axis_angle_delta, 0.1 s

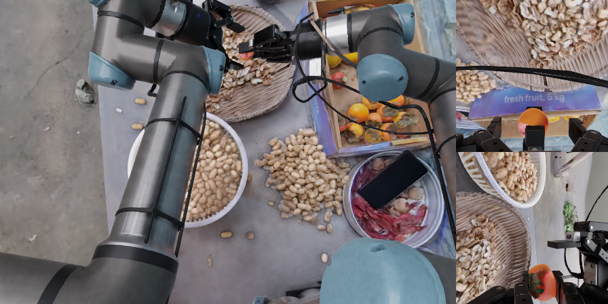R 661 -93 208, 15 86 -48, 8 48 88, 30. L 663 -78 216, -14 -77 -62, 98 -18 0, 82. Camera 354 39 884, 13 -9 -99, -13 -99 7

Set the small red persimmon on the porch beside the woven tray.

right position: 0.1 0.5 -0.1; rotation: 0.91 0.05 -0.40 1.3; gripper: 0.0
left position: -0.2 -0.8 -0.8; rotation: 0.37 0.38 -0.85 0.2; gripper: 8.3
